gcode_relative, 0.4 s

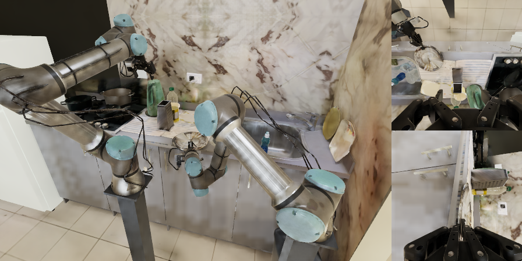R 362 197 14, 89 33 -30, 29 11 95, 6. L 376 452 412, 44 2 -90, -1 100 2, 87. Camera -630 -124 705, 84 25 -48, 28 -96 0

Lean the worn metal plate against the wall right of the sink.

T1 G91 G1 X10.4 Y-3.1 Z66.1 A-5.7 B14.7 C0.4 S0.0
